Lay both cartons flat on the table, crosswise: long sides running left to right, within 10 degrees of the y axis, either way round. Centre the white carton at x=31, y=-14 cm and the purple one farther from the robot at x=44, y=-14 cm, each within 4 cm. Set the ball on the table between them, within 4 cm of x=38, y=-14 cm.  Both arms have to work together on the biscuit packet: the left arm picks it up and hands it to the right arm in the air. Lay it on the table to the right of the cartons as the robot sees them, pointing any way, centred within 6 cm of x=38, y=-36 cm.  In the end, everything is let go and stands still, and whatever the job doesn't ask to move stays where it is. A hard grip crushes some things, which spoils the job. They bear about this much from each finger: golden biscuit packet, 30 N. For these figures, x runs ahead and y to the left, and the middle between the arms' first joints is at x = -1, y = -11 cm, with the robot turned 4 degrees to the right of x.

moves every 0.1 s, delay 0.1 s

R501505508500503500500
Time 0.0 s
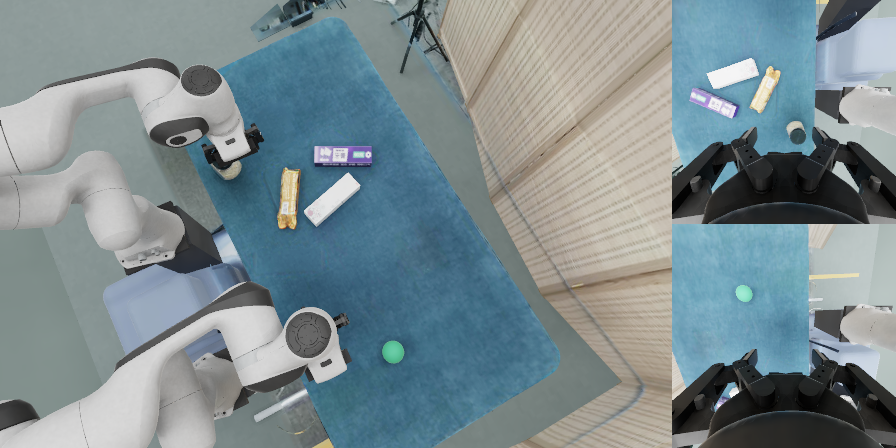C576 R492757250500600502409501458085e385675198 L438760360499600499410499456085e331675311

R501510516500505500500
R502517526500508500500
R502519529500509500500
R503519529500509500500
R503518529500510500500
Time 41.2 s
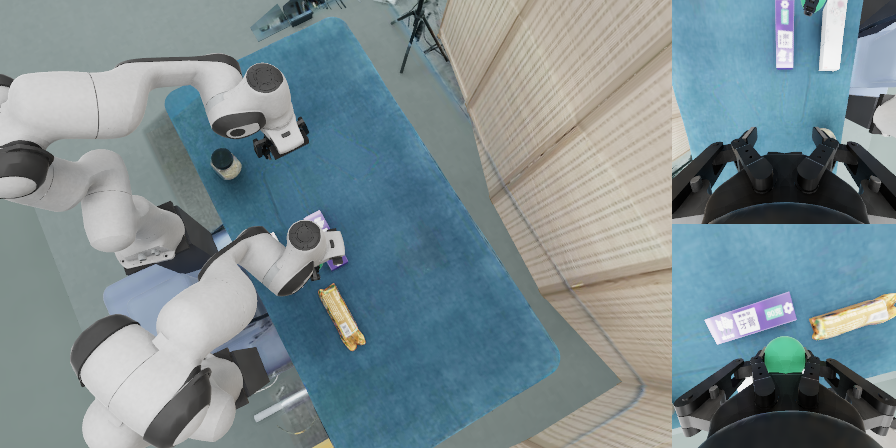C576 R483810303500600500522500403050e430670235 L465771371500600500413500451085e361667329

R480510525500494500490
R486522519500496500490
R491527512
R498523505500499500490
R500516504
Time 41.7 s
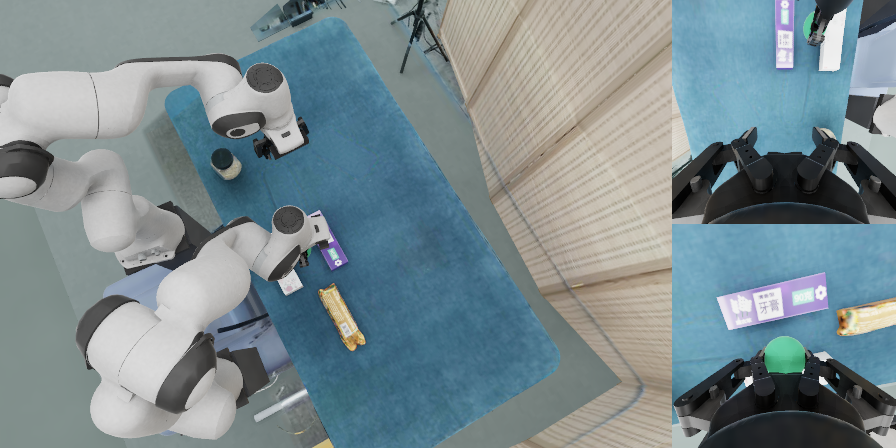C576 R476818310500600499529499404050e430673243 L465771371500600500413500451085e361667329

R501513503
R501516501
R501515501
R500509503
R500508503
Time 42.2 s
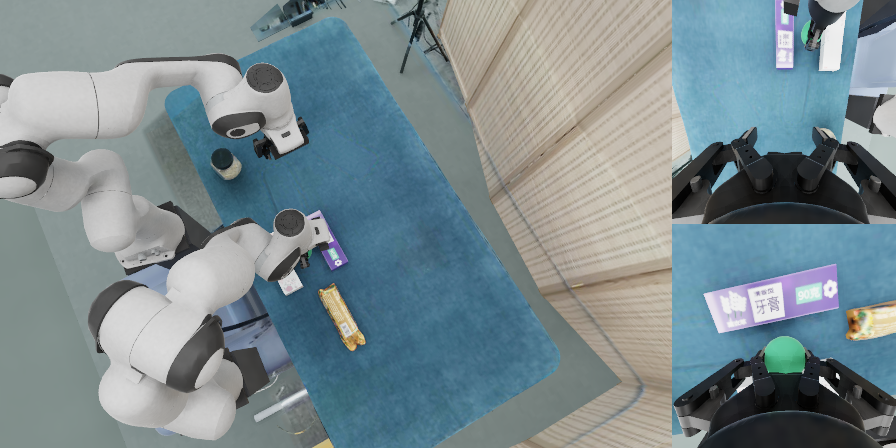C576 R476825310500600499529499404050e432676249 L465771371500600500413500451085e361667329

R501509502
R501509501
R501508501
R501506502
R501505502
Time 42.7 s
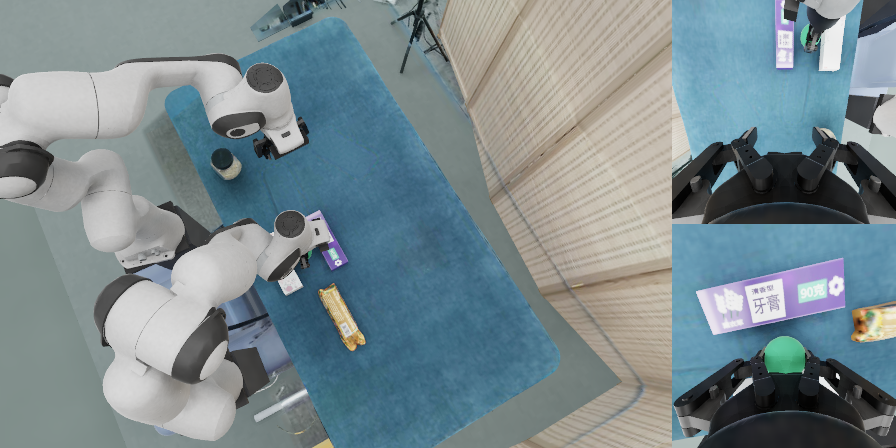C576 R476828310500600499529499404050e433678251 L465771371500600500413500451085e361667329

R501503502501500500535
R501501501501500500535
R500501500500500501535
R500501500500500501526
R500501501500500501517
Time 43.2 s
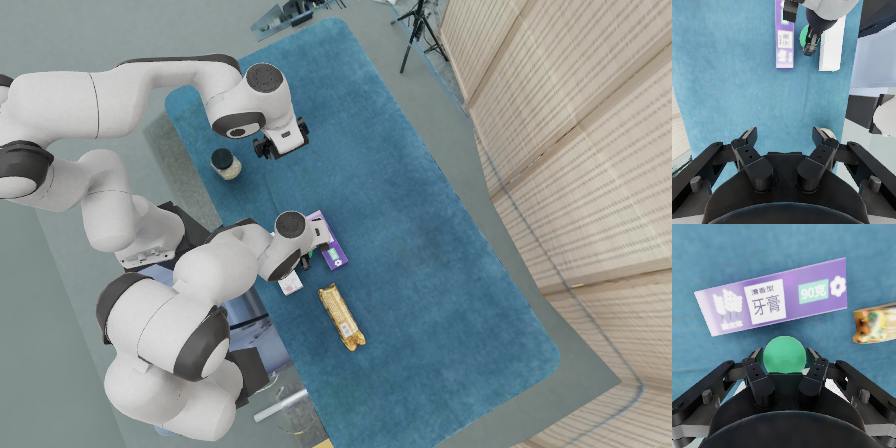C576 R476829310500600500529500404073e433678252 L465771371500600500413500451085e361667329

R501501501500500500507
hold
hold
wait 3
R500491500
R500482500
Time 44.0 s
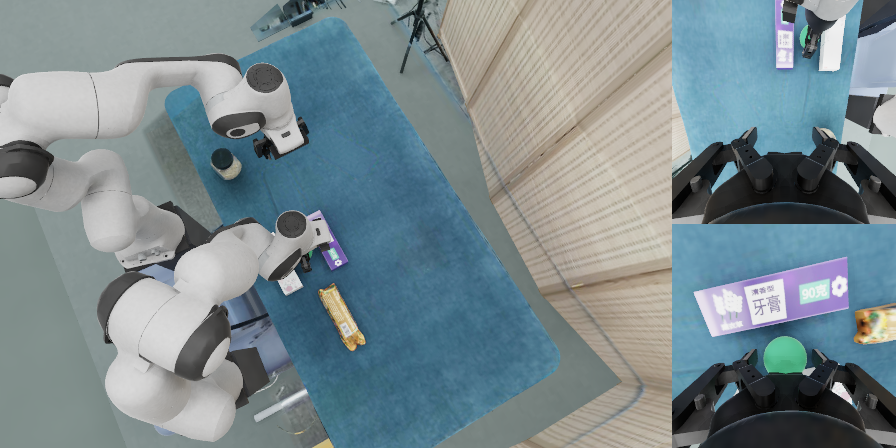C576 R476829311500600500529500404085e433678251 L465771371500600500413500451085e361667329

R500466498
R500458496
R503457489
R507460483
R511470476
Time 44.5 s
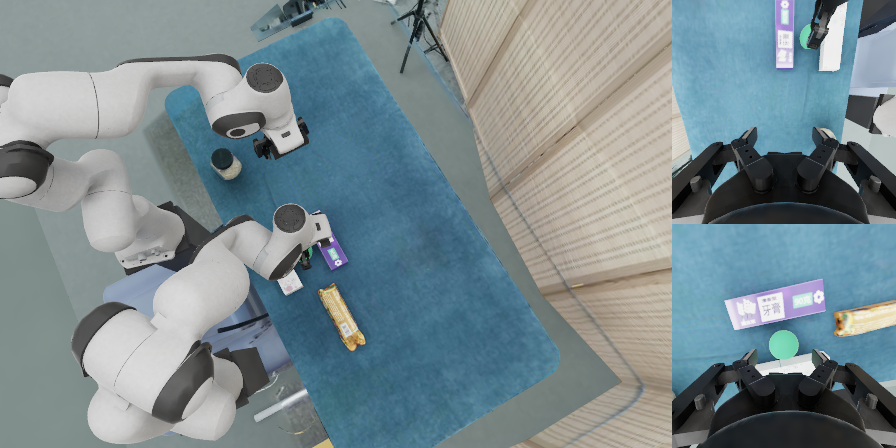C576 R477811309500600500529500404085e430671238 L465771371500600500413500451085e361667329

R512475474
R509484479
R506489485
R502495494
R500499497
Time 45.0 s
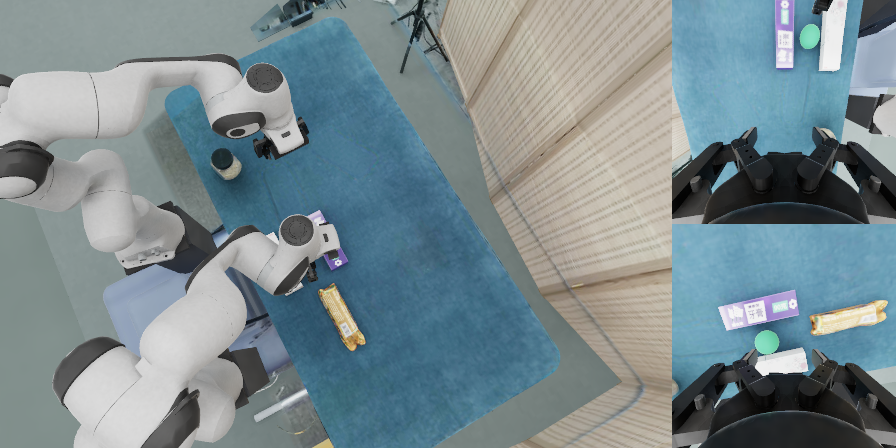C576 R482801300500600500529500404085e427668225 L465771371500600500413500451085e361667329

hold
hold
hold
hold
hold
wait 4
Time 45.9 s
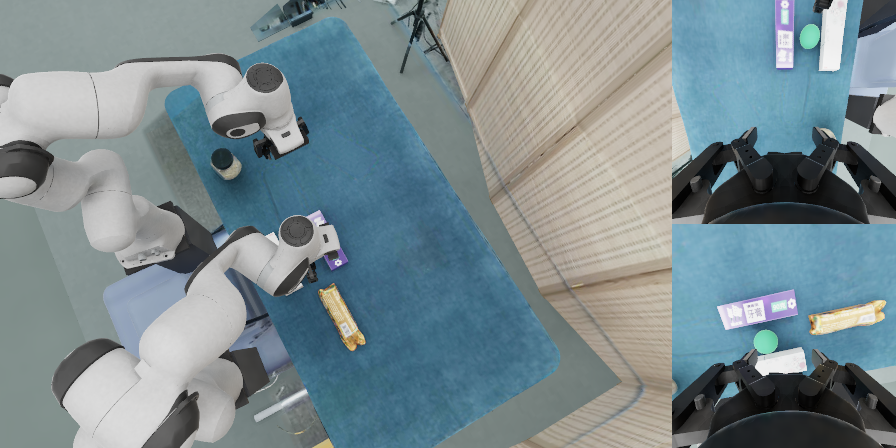C576 R482801300500600500529500404085e427668224 L465771371500600500413500451085e361667329

hold
hold
hold
hold
hold
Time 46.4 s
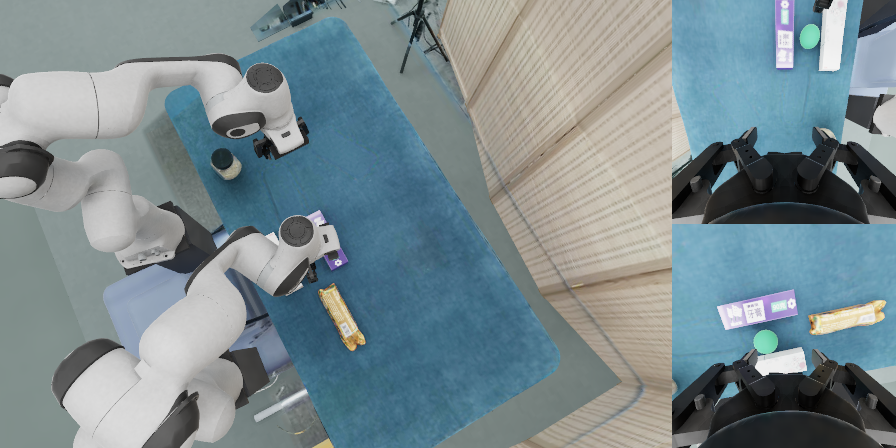C576 R482801300500600500529500404085e427668224 L465771371500600500413500451085e361667329

done
